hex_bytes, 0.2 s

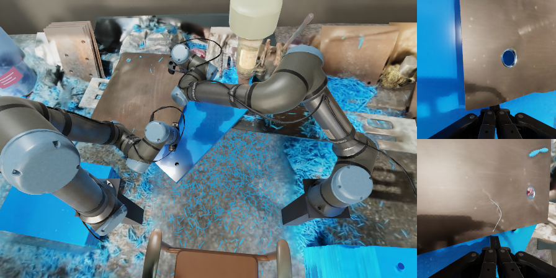R -101 964 862, 7 89 45, 15 -45 88, 1. L -166 973 498, 6 91 40, 14 -41 90, 1. Camera 1005, -2 89 45, 100 2 0

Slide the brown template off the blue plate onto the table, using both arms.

85780B8048108107DDFFF81682F8137ED8117DFFFF
